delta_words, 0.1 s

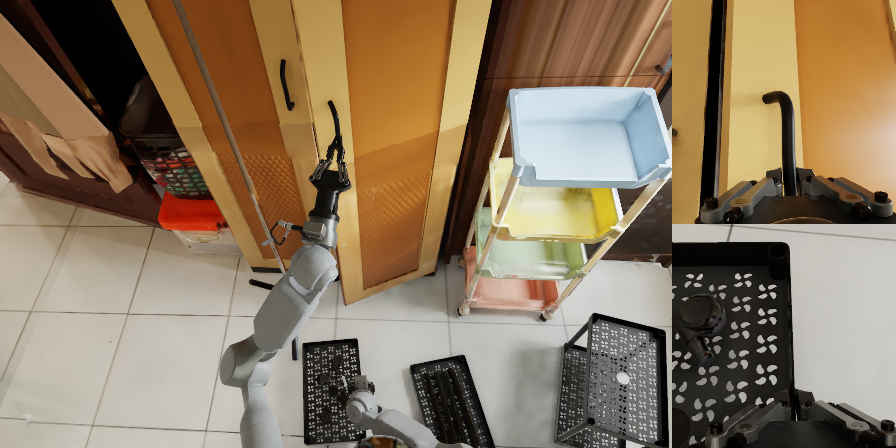R -61 1761 476, -3 85 52, 100 0 6, 4. L -61 767 740, 21 -40 89, 97 0 -23, 11. Camera 1839, -7 83 55, 100 9 0

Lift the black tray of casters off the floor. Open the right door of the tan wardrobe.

R left 6 up 43 away 39 tipaway 1 ccw 12 close 4 L right 40 near 59 tipaway 1 cw 1 close 11
